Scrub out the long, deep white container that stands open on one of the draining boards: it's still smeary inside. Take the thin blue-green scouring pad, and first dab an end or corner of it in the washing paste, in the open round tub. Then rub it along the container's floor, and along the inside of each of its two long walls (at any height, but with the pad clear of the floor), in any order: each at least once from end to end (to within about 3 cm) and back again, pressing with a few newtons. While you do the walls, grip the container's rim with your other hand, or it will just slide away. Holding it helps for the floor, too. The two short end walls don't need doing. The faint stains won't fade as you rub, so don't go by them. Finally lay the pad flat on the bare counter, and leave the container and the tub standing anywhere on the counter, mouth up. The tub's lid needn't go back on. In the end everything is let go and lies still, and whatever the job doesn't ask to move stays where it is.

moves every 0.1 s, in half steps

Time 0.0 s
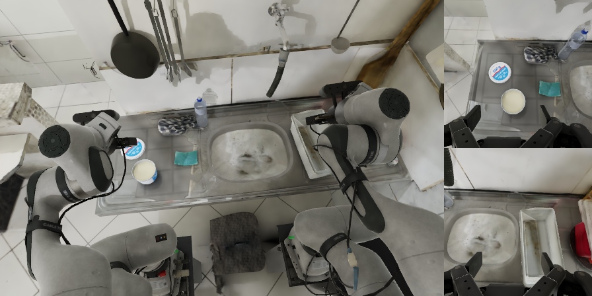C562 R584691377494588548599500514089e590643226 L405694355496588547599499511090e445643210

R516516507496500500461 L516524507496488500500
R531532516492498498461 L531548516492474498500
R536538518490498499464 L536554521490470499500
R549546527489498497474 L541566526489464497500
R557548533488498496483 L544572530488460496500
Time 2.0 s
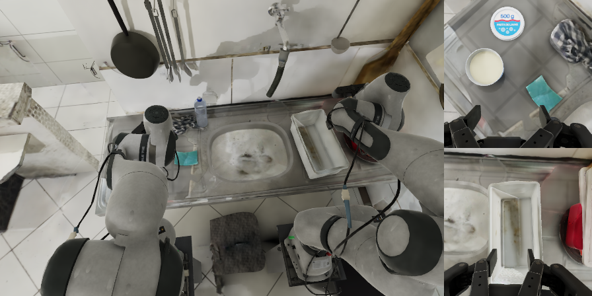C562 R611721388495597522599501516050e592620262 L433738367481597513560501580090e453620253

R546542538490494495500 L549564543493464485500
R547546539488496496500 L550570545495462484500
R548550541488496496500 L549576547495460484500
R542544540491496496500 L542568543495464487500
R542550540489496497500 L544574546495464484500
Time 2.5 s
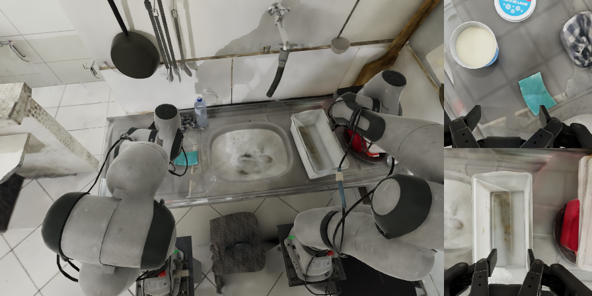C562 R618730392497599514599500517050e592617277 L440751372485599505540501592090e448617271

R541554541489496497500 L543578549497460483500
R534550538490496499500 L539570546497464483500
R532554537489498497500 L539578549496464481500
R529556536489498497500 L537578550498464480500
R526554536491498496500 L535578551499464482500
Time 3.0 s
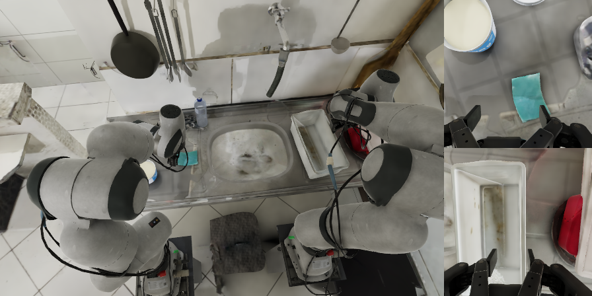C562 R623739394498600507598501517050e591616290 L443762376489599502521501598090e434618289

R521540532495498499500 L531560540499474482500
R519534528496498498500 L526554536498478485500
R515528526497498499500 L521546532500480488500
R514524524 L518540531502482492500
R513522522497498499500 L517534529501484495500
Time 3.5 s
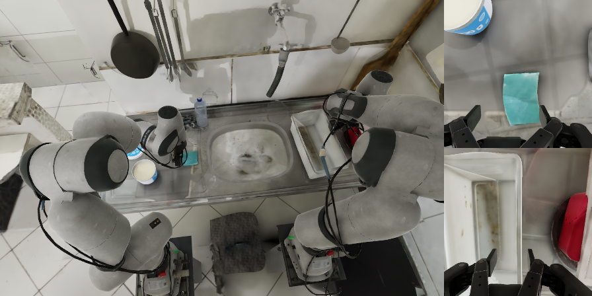C562 R625746397499600502598500518050e590617300 L445772381497600499506501600090e419623303

R512518521 L516528527502488496500
R511516522 L514524527502490496500
R510514520 L511522526503490498500
R510512520500498500500 L510520524502490499500
R509512518 L509520523502490499500
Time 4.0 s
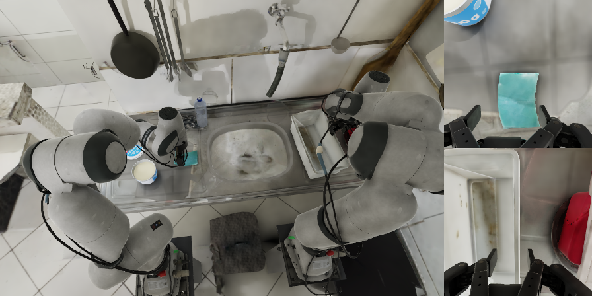C562 R626750397500600499598500518050e589618305 L446777383499600499499501600090e416626308

R509510518 L509516523502494499500
R506506517 L507512519
R506502517 L508508516
R506500517 L508504516
R505498516 L508502516
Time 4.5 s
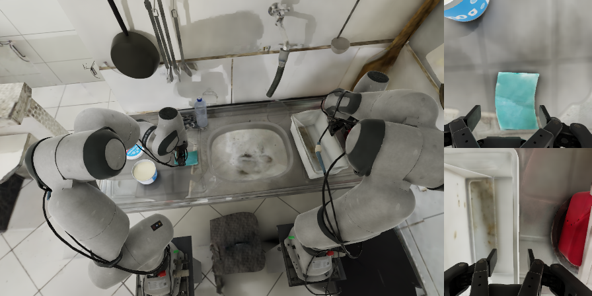C562 R626751398500600499598500518050e589618307 L447779383500600498497502600090e415628311

R505498516 L507500515
R505498513 L505500513
R503500510 L502502508
R502502503 L500502504
hold
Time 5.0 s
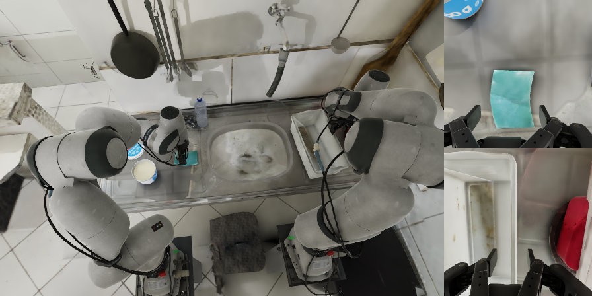C562 R627751400500600500598500519050e589618308 L447779385499600500497500600090e416628312

hold
hold
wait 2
R500516500 L498524497501496502500
R500532500 L499546494
R500536500 L500552493499494503500
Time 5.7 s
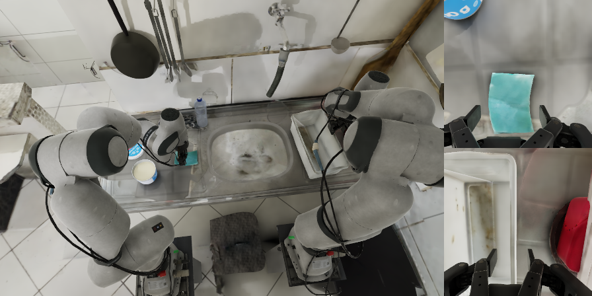C562 R627752400500600501598500518050e588619310 L446782385498600501495499600090e416630313

R501546497 L505556492
R500548496 L505548497
R498546497 L504542502
R497534495 L503528505
R495528496 L503516505
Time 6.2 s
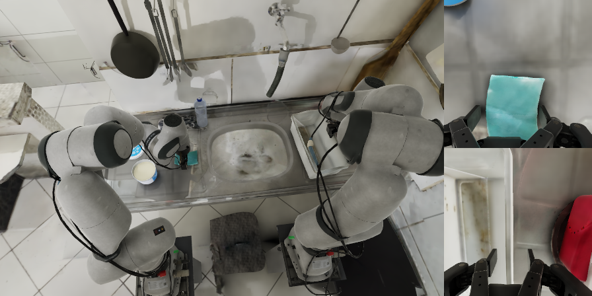C562 R628760400500600500598500518050e587621316 L447790384498600500494500600090e415634319

R493524497 L501504506
R492522498 L502504503
R492524498
R492524495
R492526495
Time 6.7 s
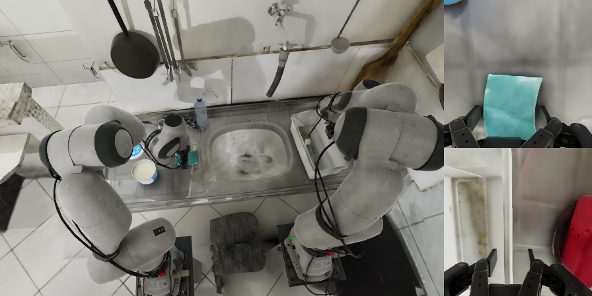C562 R628763400500600500598500518050e587622318 L447790385498600500494500600090e415634320

R492520495
R492514495
R494508494
R495504496499500503460 L501504497499500498460
R495502496499500503460 L501504497499500498460
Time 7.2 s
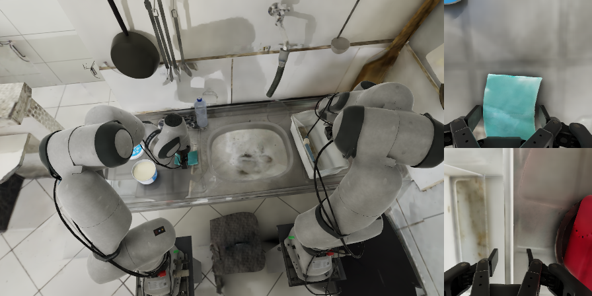C562 R627765400500600500598500518042e587622320 L447789385497600500494499600084e416634320

R498502497500500500460 L501504497499500498460
R500500500500500500463 L500500500500500500460
R500500500500500500472 L500500500500500500460
R501498502500500500482 L500498500500500500460
R501498502500500500487 L500498500500500500460
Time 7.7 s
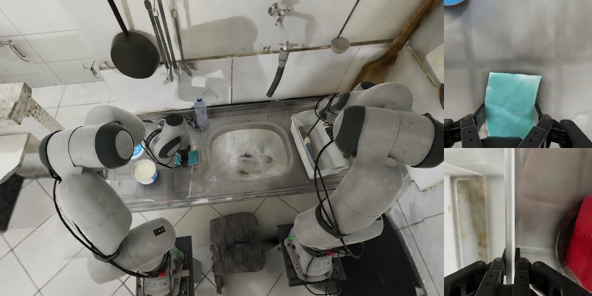C562 R627765400500600500598500518014e587623320 L448788385497600501494499600074e416633319

R501498502500500500487
R501486502500500500487 L500468500
R501474502 L500438500
R498466504500496500490 L484412493500500504490
R495458508500490500490 L464394482498504513490
R489460516500478500490 L437388468499506522490
R480464521498468501490 L423390453497506525490
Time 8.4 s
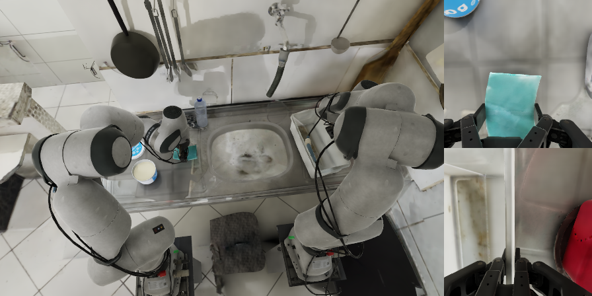C562 R627764402500600501597500524014e587622319 L446778388496600502494498600074e419628311

R472470526496458500490 L413398440497506530490
R468476528496452500490 L407406434495506531490
R467478531495448499490 L405412431496506533490
R469482530495446499490 L405416431496506533490
R471486529493446497490 L402422430496506535490
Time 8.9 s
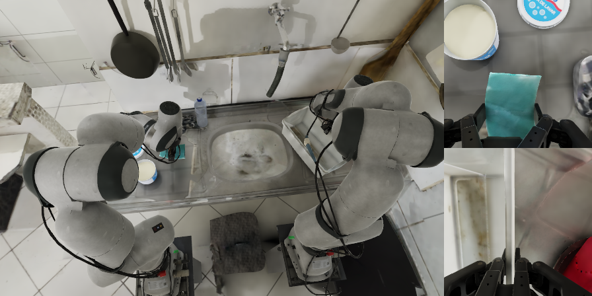C562 R620762407499600502586500551014e586622320 L433765382480598502498498600074e427620297

R473488528492446498490 L399428428496506535490
R475490524492446498490 L396438427495506538490
R476490522492446498490 L390444429497506541490
R478490518493444497490 L389454431498506543490
R479490515493444497490 L390464433498504543490
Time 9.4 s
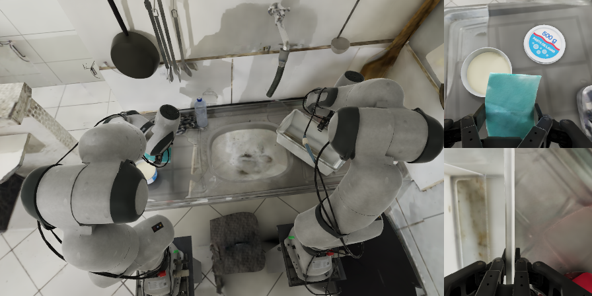C562 R613762411500600501564500577014e584623321 L418757375462592502503499600074e434617286

R479490512493446497490 L394474433498502543490
R482488509493446497490 L398480435498502543490
R481488504493446497490 L402486437501502544490
R482488501493446497490 L405488438501502544490
R484488496493448497490 L408488441500500542490
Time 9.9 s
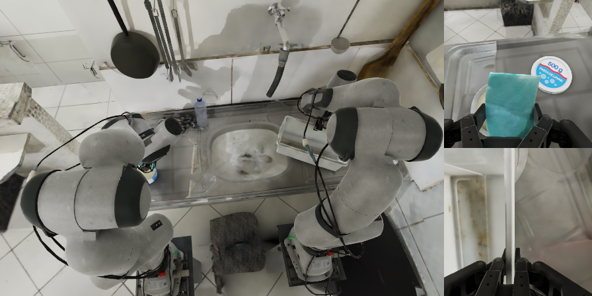C562 R608762412500600500535500594014e584623322 L403756369442581505507499600074e436617283

R487488494493452497490 L418486444499500538490
R489488490493460497490 L426486451499500533490
R492492486493462497490 L448488459500498523490
R490496483493462497490 L463488466499498517490
R494502483493470497490 L475488473498496513490
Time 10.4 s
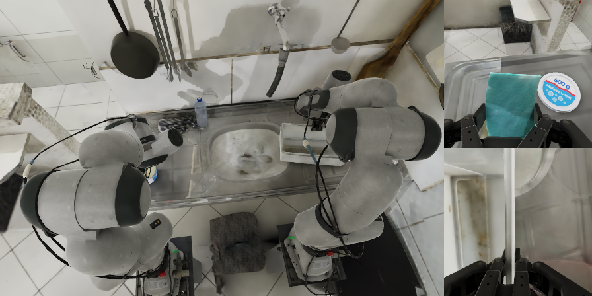C562 R605763412501600499510501599014e583623322 L395756365433574506508499600074e435617284

R498506485496480498490 L478488476497496511490
R501508490496486498490 L480488475496496509490
R506506494498492497490 L481490476498496508490
R506508499500494496490 L483490480498498508490
R505508501 L488490484499498505490
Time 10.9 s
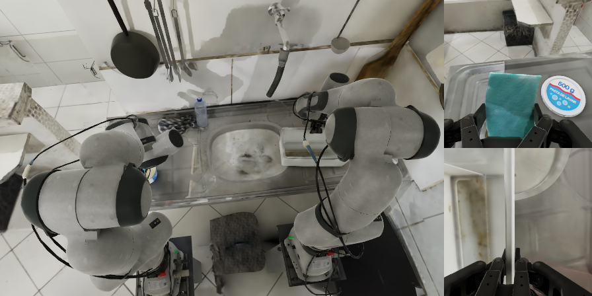C562 R604766410501600497503503600014e583624323 L393756363430572505507500600074e436617284

R505508501 L491490489
R507504500 L497492495
R507504500 L499494498
R507504500
R507504500
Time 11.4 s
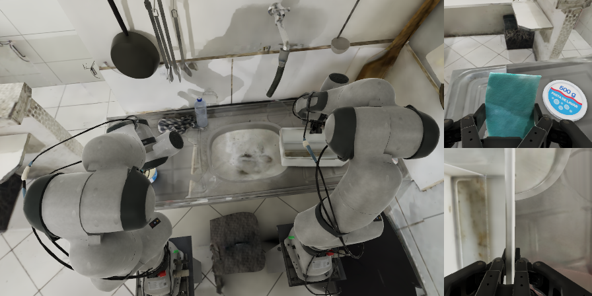C562 R603766410501600497503503600014e583624323 L392754362429570505507500600074e438616282

R507504500 L504504500
R507504500 L504506500
R507504500 L504506500
R507504500 L504506500
R504504500 L504504500
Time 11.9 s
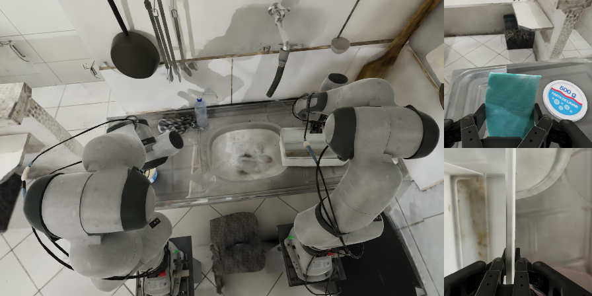C562 R604766410502600498501502600014e583624323 L392754362429570505506500600074e438616282

R504504500 L504504500
R503504498 L504504502
R503504498 L504504502
R502504499 L504504502
L504504502
L504504502
L504504502
L502502503
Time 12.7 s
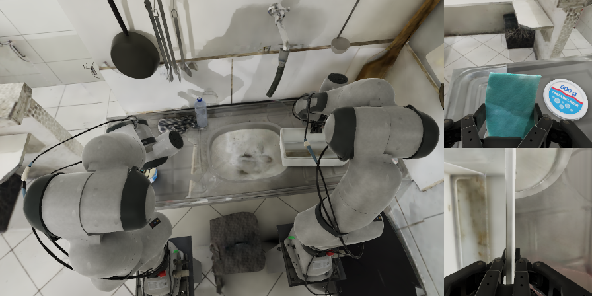C562 R604766410503600498501502600014e583624323 L392754361429571504506500600074e438616282

L501502502
hold
hold
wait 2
R502502499498502501531 L499512503
R502502499498502501531 L499528503
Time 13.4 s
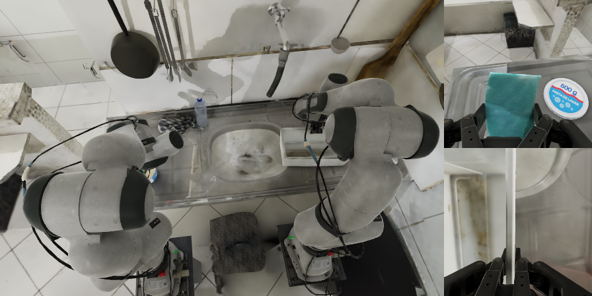C562 R604766410503600498501502600015e583624323 L392755361430571504506501600074e437616282

R502502499498502501529 L499538503
R496496505501500502521 L496546505
R491462508503500501512 L493542504
R489440509 L490536506
R489426504 L488528507
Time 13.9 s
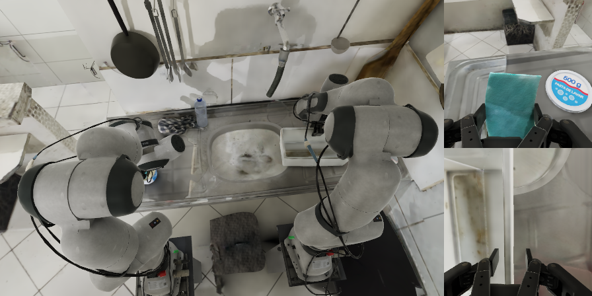C562 R606766411504600498503502600045e583624324 L394762361431572504507501600074e431617289

R488434496 L485516507
R488438491 L485512507
R487444487 L487510505505498504490
R489448486 L487512505505498504490
R490452487 L489514504
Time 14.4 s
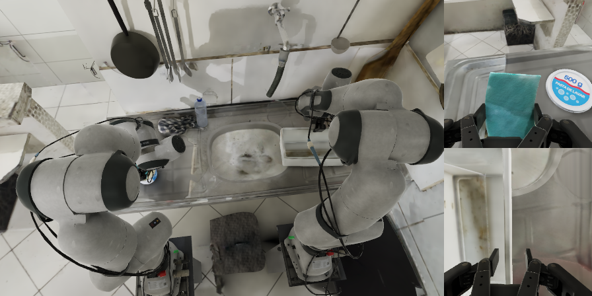C562 R605759412503600499503501600045e584622319 L394763361430571504507501600074e429618291

R490454487 L489514504
R492456486 L490516503
R492458486 L490516503
R492458486 L492518502
R492462486 L493516504
